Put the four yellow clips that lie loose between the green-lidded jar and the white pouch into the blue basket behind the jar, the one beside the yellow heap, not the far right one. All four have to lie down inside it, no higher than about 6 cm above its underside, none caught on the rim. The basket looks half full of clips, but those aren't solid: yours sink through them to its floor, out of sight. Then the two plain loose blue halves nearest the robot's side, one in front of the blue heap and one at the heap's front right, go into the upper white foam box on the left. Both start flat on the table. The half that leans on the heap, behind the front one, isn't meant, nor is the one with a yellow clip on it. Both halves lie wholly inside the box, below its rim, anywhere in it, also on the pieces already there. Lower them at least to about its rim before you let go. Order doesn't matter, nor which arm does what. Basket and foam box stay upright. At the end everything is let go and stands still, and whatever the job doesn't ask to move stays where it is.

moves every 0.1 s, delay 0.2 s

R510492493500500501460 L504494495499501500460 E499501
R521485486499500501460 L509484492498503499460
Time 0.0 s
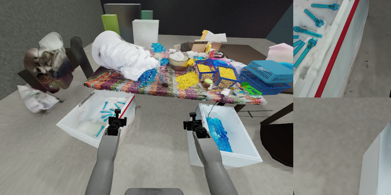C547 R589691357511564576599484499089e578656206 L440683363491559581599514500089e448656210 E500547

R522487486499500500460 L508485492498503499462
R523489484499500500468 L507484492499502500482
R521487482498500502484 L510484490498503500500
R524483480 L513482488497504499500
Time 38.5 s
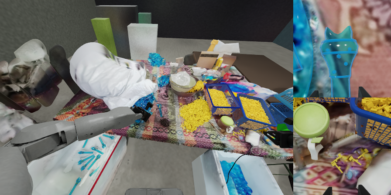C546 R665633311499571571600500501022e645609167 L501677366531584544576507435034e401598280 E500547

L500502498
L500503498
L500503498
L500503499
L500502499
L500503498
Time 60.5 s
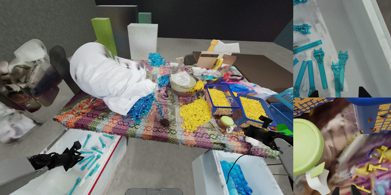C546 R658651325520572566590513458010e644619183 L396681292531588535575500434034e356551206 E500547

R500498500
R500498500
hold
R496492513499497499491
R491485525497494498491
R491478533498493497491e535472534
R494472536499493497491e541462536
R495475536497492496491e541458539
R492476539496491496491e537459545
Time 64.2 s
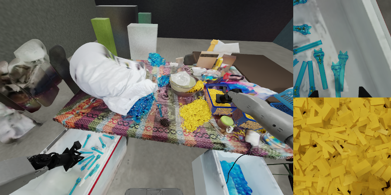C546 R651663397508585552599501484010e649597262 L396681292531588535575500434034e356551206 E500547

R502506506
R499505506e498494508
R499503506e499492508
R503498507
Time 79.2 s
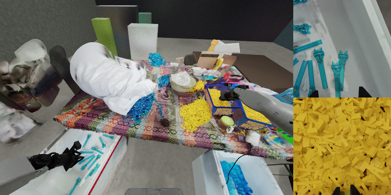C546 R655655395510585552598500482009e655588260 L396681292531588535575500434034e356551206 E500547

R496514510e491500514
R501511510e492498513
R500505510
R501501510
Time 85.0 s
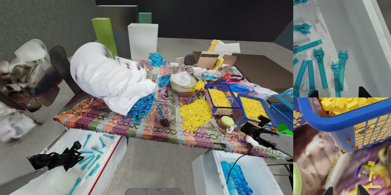C546 R668657329543566562574513434021e676558215 L396681292531588535575500434034e356551206 E500547

R509522509504510502500
R505518507502506501500
R504516504
R504514502
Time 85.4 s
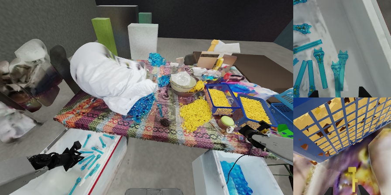C546 R673667331551564558563518425021e675564219 L396681292531588535575500434034e356551206 E500547

R504511501501501500500
R502510500
R501509500
R501509500500501501500
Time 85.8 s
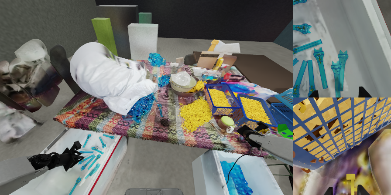C546 R675671332552563558562518424021e674567221 L396681292531588535575500434034e356551206 E500547

R502508500
R502508501
R501506500
R500503499
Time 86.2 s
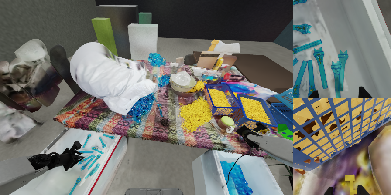C546 R675673333552563558562519424021e674569222 L396681292531588535575500434034e356551206 E500547

R499502498
R499501498
R499501498
R500501498
R500501498
hold
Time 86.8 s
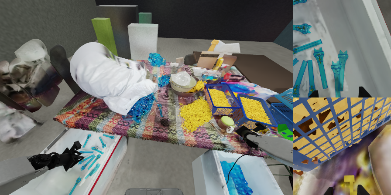C546 R676674333552563557562519423021e674570222 L396681292531588535575500434034e356551206 E500547

hold
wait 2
R502500502
R505501503
R504501503
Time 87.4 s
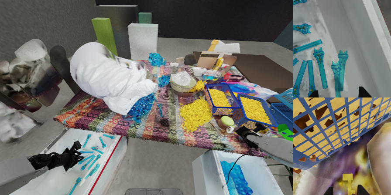C546 R676674333552563557562519424021e674570222 L396681292531588535575500434034e356551206 E500547

R504501503
R504501505
R504500504
R504500504
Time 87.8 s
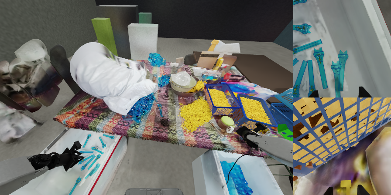C546 R678675334552563557561519423021e673571223 L396681292531588535575500434034e356551206 E500547

R504500505
R505501505
R504501505
R502500503
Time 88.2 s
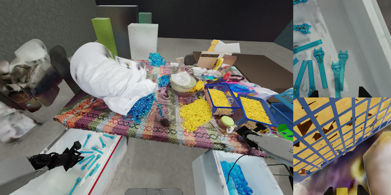C546 R679677334552563557561519423021e673571223 L396681292531588535575500434034e356551206 E500547

R501500502
R500500502
R500501502
hold
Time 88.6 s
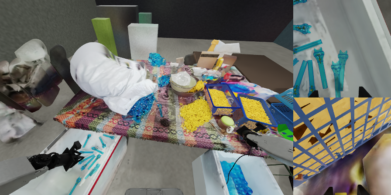C546 R680677335552563557561519423021e673572224 L396681292531588535575500434034e356551206 E500547

R500500502
R500500501
R500500501
R500501502
R500500500
R500500500
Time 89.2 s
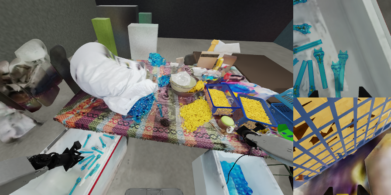C546 R680678335552563557561519423021e673572224 L396681292531588535575500434034e356551206 E500547

hold
hold
R500501500
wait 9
R500501500500500500479
R500501499500500500479
R500501499499500500492
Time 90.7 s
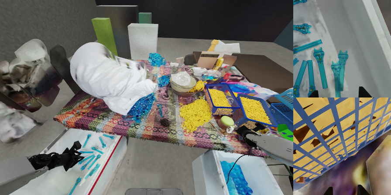C546 R680678336552563558561520424009e673573224 L396681292531588535575500434034e356551206 E500547

R500501498499500500492
R500500498499500500492
R499492497
R497484496
R489473493
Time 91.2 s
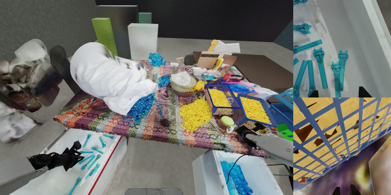C546 R680678336552563558561519423009e673572223 L396681292531588535575500434034e356551206 E500547

R487463492501498499492
R481461490500491499492
R479461488498487499492
R480464487497486498492
